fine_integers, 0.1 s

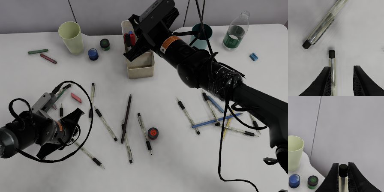R 458 6 285, 78 56 -28, 62 -74 27, 8. L 228 208 60, 17 -8 -98, 73 -66 18, 23. Camera 18 0 838, 39 -2 -92, -4 -100 0
45805,568,28461,-21249,-10330,-17496,798,22766,20841,6003,27376,12143,1792,2252

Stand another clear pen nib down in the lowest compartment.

45789,1538,28856,-20469,-8889,-17799,0,22568,21235,5818,27547,12272,1669,2236
